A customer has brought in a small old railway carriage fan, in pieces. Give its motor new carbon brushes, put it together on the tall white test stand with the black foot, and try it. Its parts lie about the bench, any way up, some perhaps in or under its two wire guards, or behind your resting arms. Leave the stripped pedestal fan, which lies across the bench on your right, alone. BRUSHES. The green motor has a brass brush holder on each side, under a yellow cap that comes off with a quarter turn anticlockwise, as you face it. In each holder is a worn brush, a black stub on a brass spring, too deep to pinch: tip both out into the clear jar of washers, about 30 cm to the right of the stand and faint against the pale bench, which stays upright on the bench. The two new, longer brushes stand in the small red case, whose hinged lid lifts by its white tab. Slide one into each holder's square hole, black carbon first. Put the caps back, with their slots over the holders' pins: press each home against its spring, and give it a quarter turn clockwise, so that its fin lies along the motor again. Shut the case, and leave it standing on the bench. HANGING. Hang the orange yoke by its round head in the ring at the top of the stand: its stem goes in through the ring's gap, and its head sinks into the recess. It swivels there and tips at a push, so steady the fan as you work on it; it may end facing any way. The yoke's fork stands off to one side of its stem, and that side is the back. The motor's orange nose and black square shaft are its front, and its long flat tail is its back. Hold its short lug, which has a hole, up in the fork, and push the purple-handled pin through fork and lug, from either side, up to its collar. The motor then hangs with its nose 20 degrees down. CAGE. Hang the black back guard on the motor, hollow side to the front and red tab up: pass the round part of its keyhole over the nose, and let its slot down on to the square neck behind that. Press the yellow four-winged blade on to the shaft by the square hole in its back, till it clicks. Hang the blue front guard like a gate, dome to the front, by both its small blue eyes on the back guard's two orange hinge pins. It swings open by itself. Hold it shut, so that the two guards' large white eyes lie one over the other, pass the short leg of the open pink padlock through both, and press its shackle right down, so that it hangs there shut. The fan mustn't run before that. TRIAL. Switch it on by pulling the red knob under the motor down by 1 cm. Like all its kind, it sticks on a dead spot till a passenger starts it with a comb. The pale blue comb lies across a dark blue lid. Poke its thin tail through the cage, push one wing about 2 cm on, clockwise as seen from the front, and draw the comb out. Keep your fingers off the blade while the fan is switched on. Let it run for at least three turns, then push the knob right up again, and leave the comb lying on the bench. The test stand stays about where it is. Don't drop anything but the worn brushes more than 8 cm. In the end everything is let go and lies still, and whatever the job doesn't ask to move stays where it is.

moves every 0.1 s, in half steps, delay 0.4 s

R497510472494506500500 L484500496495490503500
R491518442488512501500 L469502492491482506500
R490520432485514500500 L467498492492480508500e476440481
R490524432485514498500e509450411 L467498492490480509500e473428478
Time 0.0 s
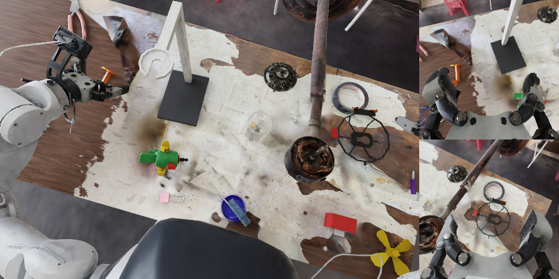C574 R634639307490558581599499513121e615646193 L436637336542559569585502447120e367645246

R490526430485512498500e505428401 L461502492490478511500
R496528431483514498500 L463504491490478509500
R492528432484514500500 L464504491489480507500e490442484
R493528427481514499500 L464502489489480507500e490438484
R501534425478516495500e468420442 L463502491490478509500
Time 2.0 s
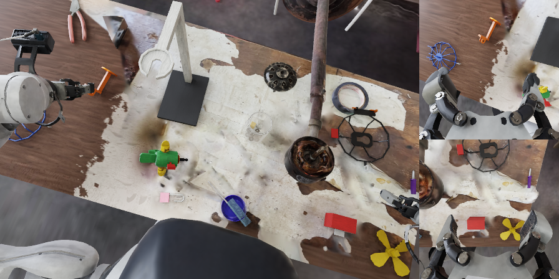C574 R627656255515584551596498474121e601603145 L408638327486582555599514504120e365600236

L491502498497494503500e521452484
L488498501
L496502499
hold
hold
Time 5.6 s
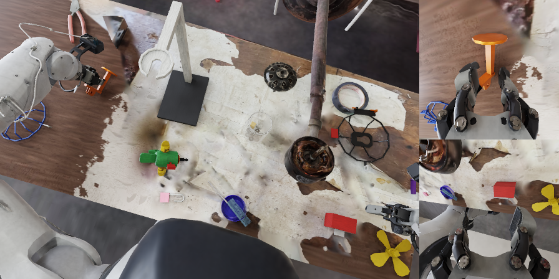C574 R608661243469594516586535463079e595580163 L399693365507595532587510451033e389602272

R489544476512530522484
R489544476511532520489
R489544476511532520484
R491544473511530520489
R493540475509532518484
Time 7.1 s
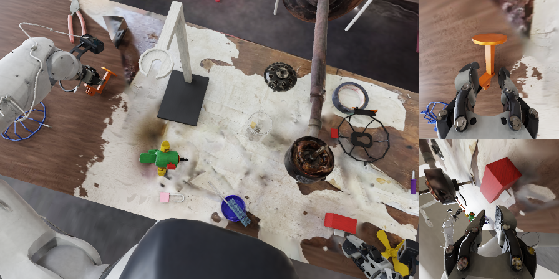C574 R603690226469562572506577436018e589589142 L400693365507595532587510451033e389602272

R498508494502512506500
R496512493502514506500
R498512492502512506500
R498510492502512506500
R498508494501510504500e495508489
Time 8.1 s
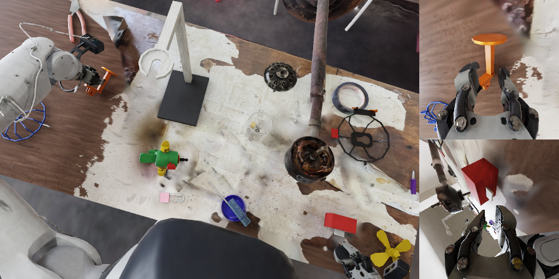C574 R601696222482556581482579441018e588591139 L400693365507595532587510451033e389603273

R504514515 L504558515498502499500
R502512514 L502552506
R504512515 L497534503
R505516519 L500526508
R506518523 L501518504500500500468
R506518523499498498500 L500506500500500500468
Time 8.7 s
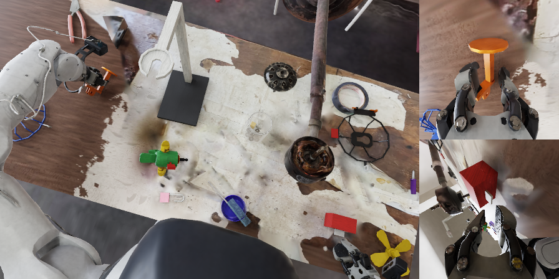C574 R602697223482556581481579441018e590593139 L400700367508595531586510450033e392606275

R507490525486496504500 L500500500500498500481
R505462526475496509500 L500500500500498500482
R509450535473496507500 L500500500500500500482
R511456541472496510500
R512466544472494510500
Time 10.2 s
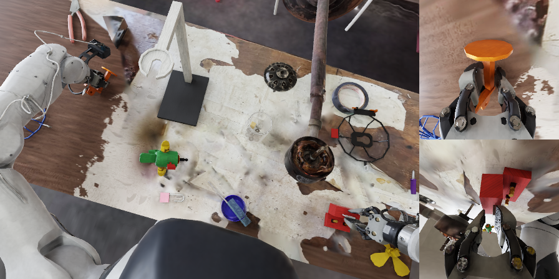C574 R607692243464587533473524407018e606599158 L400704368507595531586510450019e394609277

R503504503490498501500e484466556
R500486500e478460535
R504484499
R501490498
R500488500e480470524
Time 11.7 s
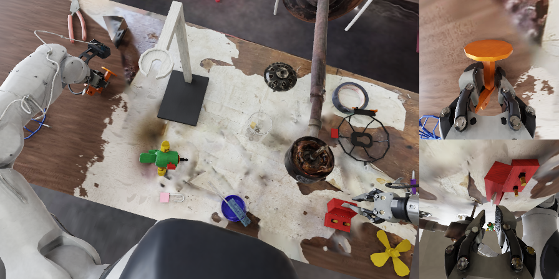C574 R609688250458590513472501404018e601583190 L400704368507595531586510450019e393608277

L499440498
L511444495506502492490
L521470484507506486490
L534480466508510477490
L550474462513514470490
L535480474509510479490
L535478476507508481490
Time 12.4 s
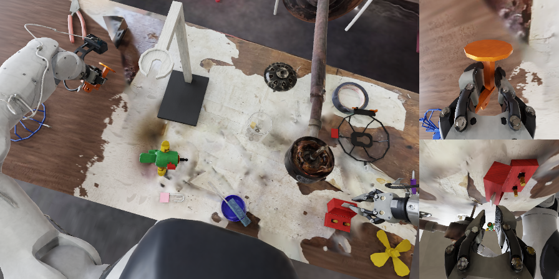C574 R609688250457589513472501404018e601583190 L402696366511594532585508449019e390605274

L551470472512512476490
L540476479509508481490
L540474479511508480490
L551464474514512476490
L541470477511508478490
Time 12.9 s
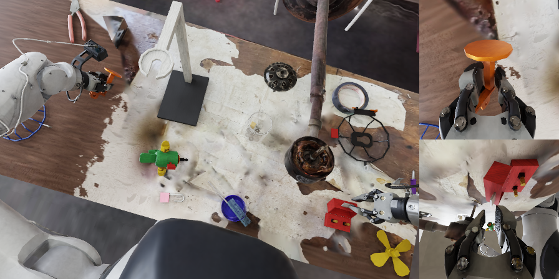C574 R609688250457589513472501404018e601583190 L412692358532587537580496440019e379604264

L546464477513508478490
L559452472518512473490
L569440465519516470490
L569434463521514470490
L567428464523514469490
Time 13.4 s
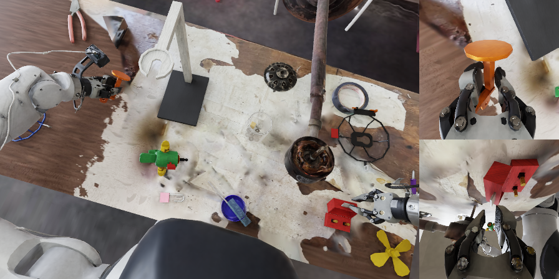C574 R609688250457589513472501404018e601583190 L423686352550576542573488433019e371608255

L566426462521514470490
L564420460521514472490
L563416456523514471490
L562412452525512470490
L559410449523512471490
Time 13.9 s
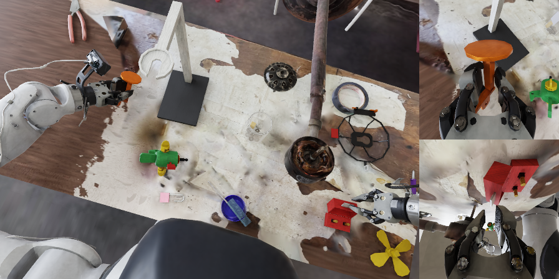C574 R609688250457589513472501404018e601583190 L439672343572553545560484422019e363618244

L556408448524514473490
L552408447524514475490
L551410443524512473490
L549410442524512475490
L546412440523512477490
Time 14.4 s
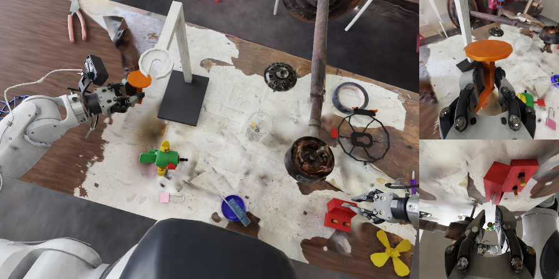C574 R609688250457589513472501404018e601583190 L455651331587524543546488412019e360631235

L544410441523512477490
L526446464513506486490
L509468485506502490490
L499474496504500493490
L499478498505500495490
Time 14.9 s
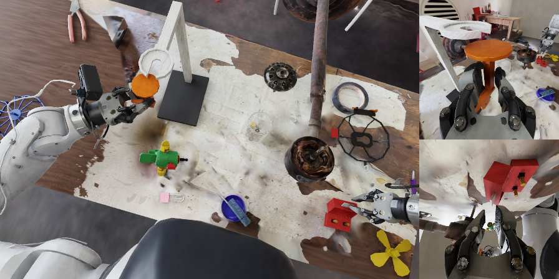C574 R609688250457589513472501404018e601583190 L467630317594498535535498406019e360638231

L499478498505500495490
L499478498503500495490
L499478498
L499478498505500497490
L499478498505500497490
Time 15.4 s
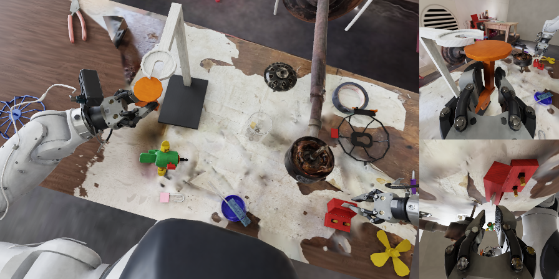C574 R609688250457589513472501404018e601583190 L470628314594494533533499406019e361640231

L499478498505500495490
L499478498505500495490
L501478498503500495490
L499478498
L501478496505502495490
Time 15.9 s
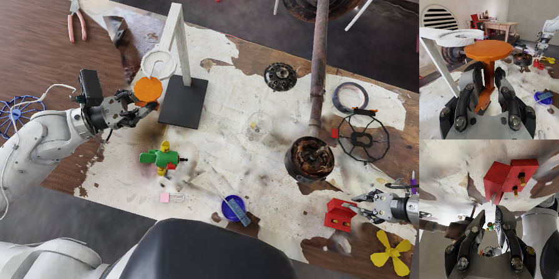C574 R609688250457589513472501404017e601583190 L470628314594494533533499406019e361640231

L501478496505502497490
L499478498
L499478498
L499478498503500495490
L499478498503500495490
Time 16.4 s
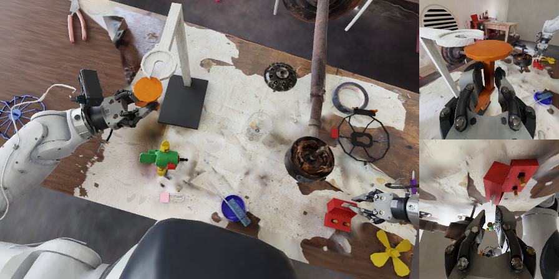C574 R609688250457589513472501404017e601583190 L470628314594494533533499406019e361640231

L499478498505500495490
L499478498505500495490
L499482496
L499486496503500497490
L498490494
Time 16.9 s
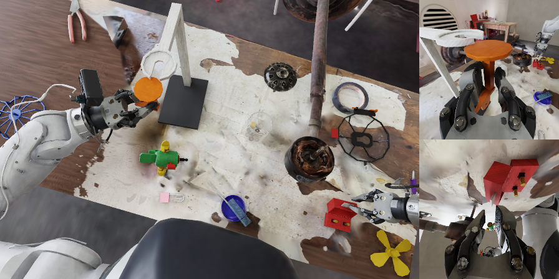C574 R609688250457589513472501404017e601583190 L470628314594494533533499405019e361640231

L498494494
L498496494499500498490
L498498494
L498500494
L499502496
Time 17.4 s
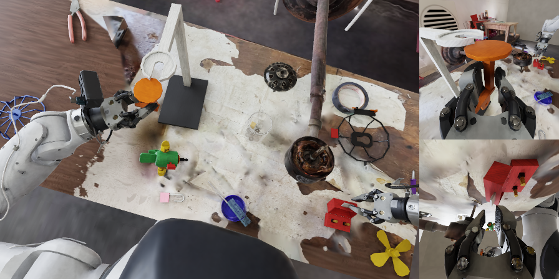C574 R609688250457589513472501404017e601583190 L469628313594493533533500406019e361640230

L497502490
L498504484
L506500476503500497490
L512496474505500497490
L512492476505498495490
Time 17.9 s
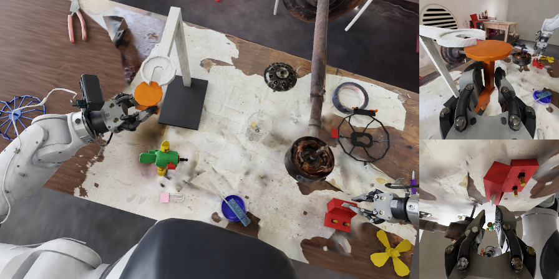C574 R609688250457589513472501404017e601583190 L469629312594493533533499405019e361642228

L505476488
L501460496
L498470501
L500486500
L500496500
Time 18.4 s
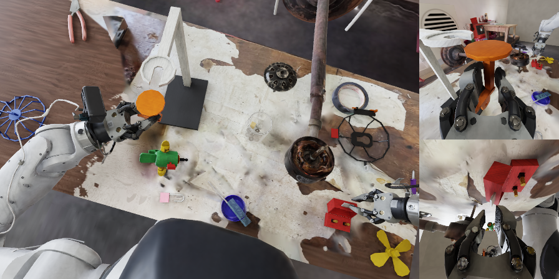C574 R609688250457589513472501404017e601583190 L471629306594491533533501406019e362646225

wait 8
L505498526
L510498551
L508502552
L506506540
L507504533
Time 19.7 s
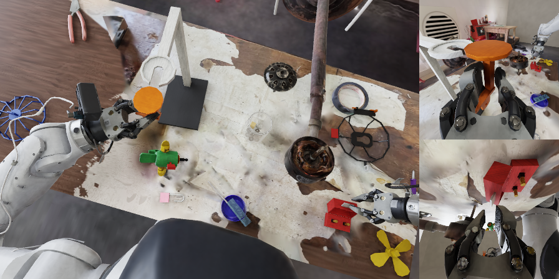C574 R609688250457589513472501404017e601583190 L471624307594489533533501406019e361645226

L507504535
L505502536
L505504534
L502504522
L503504518
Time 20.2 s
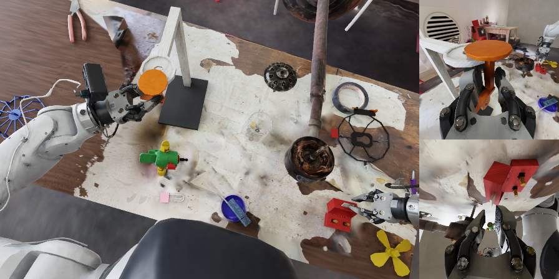C574 R609688250457589513472501404017e601583190 L474624317594489533533501406019e361631237

L503502518
L503504518
L500502516
L501502512
L500506506
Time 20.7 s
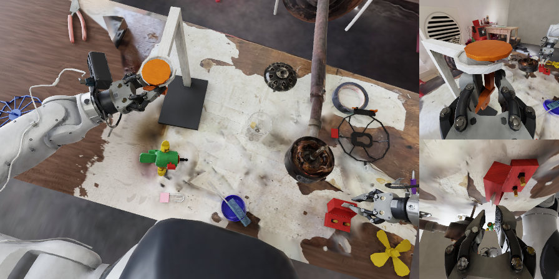C574 R609688250457589513472501404017e601583190 L475624323594489533533501406019e363615244

L501510502
L499512502
L499512502
L499508502498502501516
L500506500498502501516
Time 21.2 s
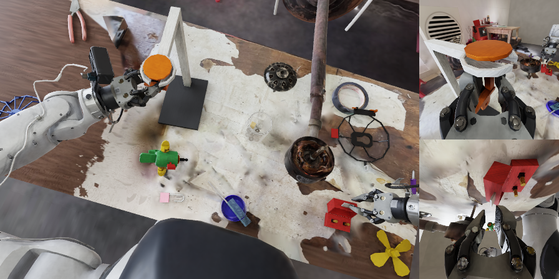C574 R609688250457589513472501404017e601583190 L475625326594489533533501406019e366610246

L500504500500500500513
L500504500
L500506500
L500506500
L500504500
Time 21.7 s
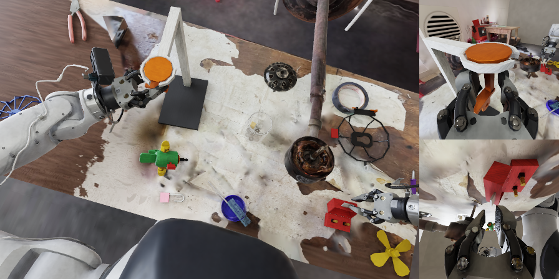C574 R609688250457589513472501404017e601583190 L475626326594489533533501406032e366611246

L500504500
L500504500
L500504500
L500504500
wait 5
L473504493
L448506483
L437498480
L439492479
L448502485493498498500
L460514488486496502500
L465526486474494505500
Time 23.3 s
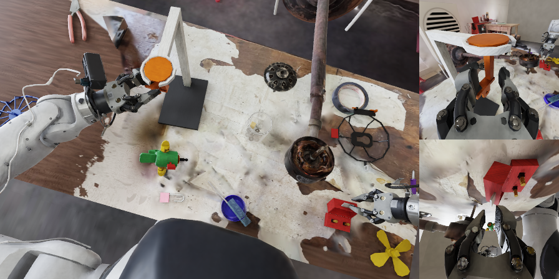C574 R609688250457589513472501404017e601583190 L468628324594492532532501405033e362623240

L467534486466490505500
L476534488466486505500
L485532490466484505500
L489532490464484505500
L491532490466484505500
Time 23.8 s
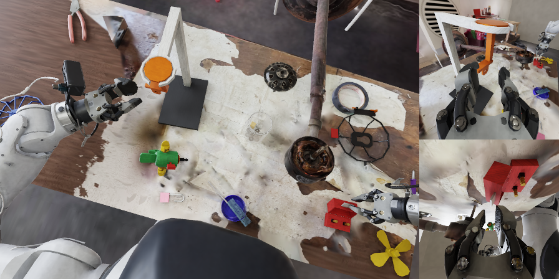C574 R609688250457589513472501404017e601583190 L457633320593498536536488407033e361644227

L491532490466484505493
L489532489466486505493
L487532489466486505492
L482532488464486505500
L482532488464486505494
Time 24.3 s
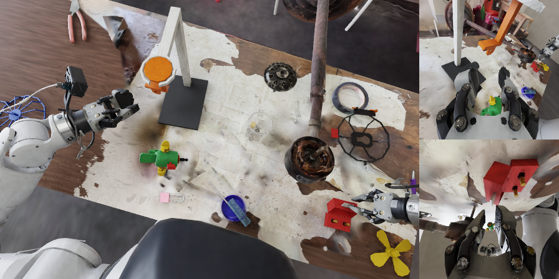C574 R609688250457589513472501404017e601583190 L453642318586517548550461423032e361646219

L483532490466486505500
L489534489466486505495
L492536492466484505500
L498538494468482504494
L505538497469480506500
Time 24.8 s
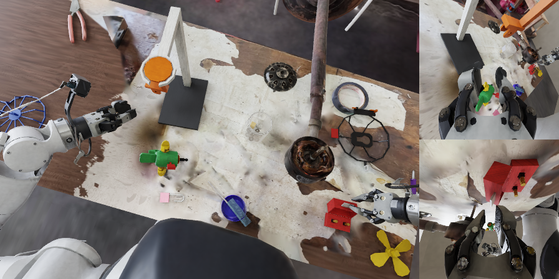C574 R609688250457589513472501404017e601583190 L448652315578538550562442447021e361646217

L512536497469480506494
L514534498469480506500
L514530498469480506500
L514526498469480506500
L513530501471480508500
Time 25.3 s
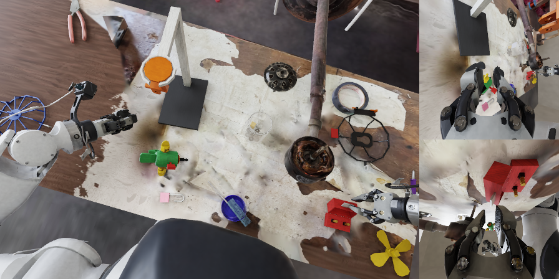C574 R609688250457589513472501404017e601583190 L447662313567557548571433480013e360641221

L513536503471480508500
L516544506471476508490
L515548509473474509490
L517556510476474512500
L520562513476472512500
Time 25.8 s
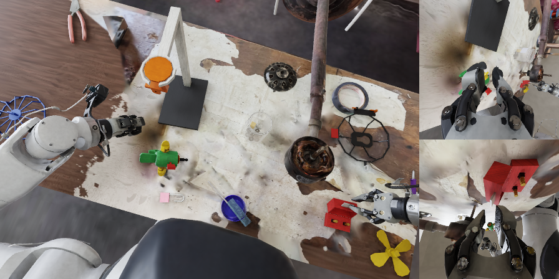C574 R609688250457589513472501404017e601583190 L450671312555573540575436515010e360631233

L518570512478474512500
L515572510482478511500
L513560509486482510500
L508550508489486507500
L506542509493488506500
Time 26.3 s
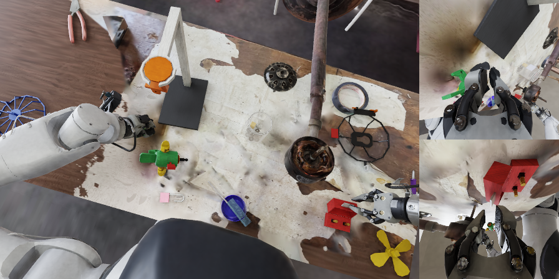C574 R609688250457589513472501404017e601583190 L456684314540585533571448548000e368610251

L506536507495490505500e533486531
L505528505497492503500
L501522504497494503500
L501520504497494503500
L503516505
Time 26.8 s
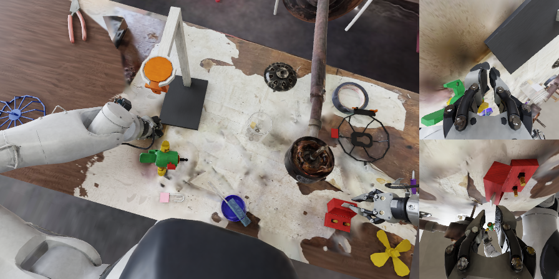C574 R609688250457589513472501404017e601583190 L459697316530591530566458563000e380602264

L503512503498496501500
L503512503
L503512503498496501500
L501510504
L501504504
